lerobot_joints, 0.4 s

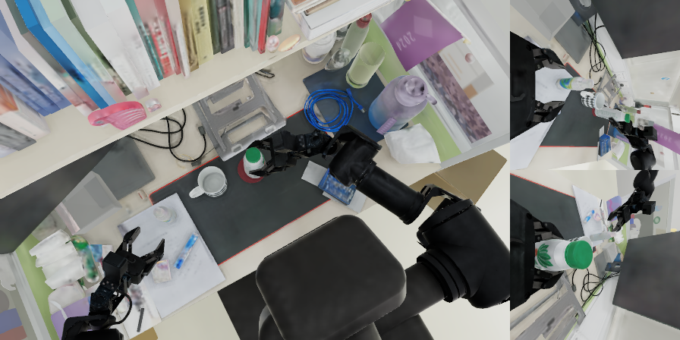R joints 7 -23 20 -104 3 17 49, 372 -54 119, 29 81 -50, 94 -34 -1, 58. L joints 36 58 -4 -103 30 -6 -32, 318 287 122, 51 -69 -52, -80 -60 0, 68. Camera 168 48 1154, 17 -9 -98, -48 -88 0
{"right_j1.pos": 7.3, "right_j2.pos": -23.3, "right_j3.pos": 19.7, "right_j4.pos": -103.8, "right_j5.pos": 3.4, "right_j6.pos": 17.2, "right_j7.pos": 49.3, "right_grip.pos": 54, "left_j1.pos": 35.7, "left_j2.pos": 58.3, "left_j3.pos": -4.2, "left_j4.pos": -102.6, "left_j5.pos": 30.1, "left_j6.pos": -6.3, "left_j7.pos": -31.6, "left_grip.pos": 64}

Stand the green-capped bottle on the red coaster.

{"right_j1.pos": 7.2, "right_j2.pos": -23.2, "right_j3.pos": 19.8, "right_j4.pos": -103.5, "right_j5.pos": 3.4, "right_j6.pos": 16.9, "right_j7.pos": 49.3, "right_grip.pos": 23, "left_j1.pos": 35.7, "left_j2.pos": 58.3, "left_j3.pos": -4.2, "left_j4.pos": -102.6, "left_j5.pos": 30.1, "left_j6.pos": -6.3, "left_j7.pos": -31.6, "left_grip.pos": 65}
